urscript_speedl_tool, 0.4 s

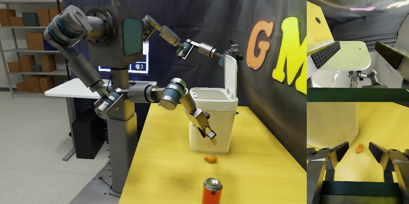R 257 489 842, 48 81 34, 47 8 -88, 59. L 421 174 1063, -22 1 -97, -12 -99 1, 93. Base. Camera 620, 0 34 94, 100 0 0

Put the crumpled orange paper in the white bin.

speedl(in_tool([-0.039, -0.008, 0.035, -0.17, 0.00, 0.31]), a=5) # right
rq_move(90) # right
speedl(in_tool([0.000, 0.000, 0.000, 0.00, 0.00, 0.00]), a=5) # left
rq_move(1) # left
set_base([0.000, 0.000, 0.000])
